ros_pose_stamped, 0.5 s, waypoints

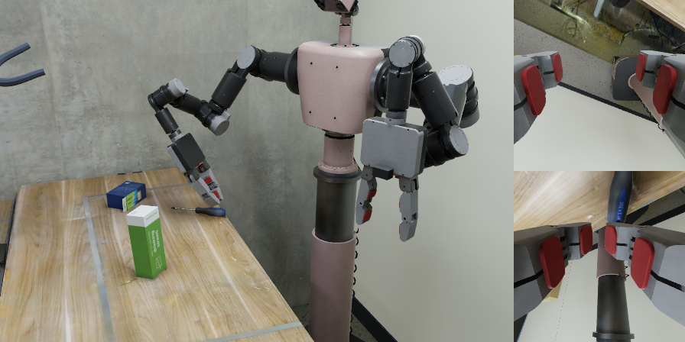R 275 -319 68, -27 45 -85, -85 -52 -1, 24. L 346 423 258, 1 -1 -100, 1 -100 1, 105. Base. Camera 1372 1080 835, -64 -69 -34, -73 68 0
right_pose: {position: {x: 0.2748, y: -0.3191, z: 0.0684}, orientation: {x: -0.838, y: 0.470, z: 0.238, w: 0.137}}
right_gripper: {position: 0.0235}
left_pose: {position: {x: 0.3457, y: 0.4233, z: 0.2583}, orientation: {x: 1.000, y: 0.004, z: 0.005, w: 0.003}}
left_gripper: {position: 0.1051}
base: {forward: 0.0000, left: 0.0000, turn_left: 0.000}

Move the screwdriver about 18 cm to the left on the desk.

right_pose: {position: {x: 0.2751, y: -0.3191, z: 0.0686}, orientation: {x: -0.838, y: 0.471, z: 0.239, w: 0.136}}
right_gripper: {position: 0.0264}
left_pose: {position: {x: 0.3455, y: 0.4235, z: 0.2583}, orientation: {x: 1.000, y: 0.004, z: 0.006, w: 0.003}}
left_gripper: {position: 0.1060}
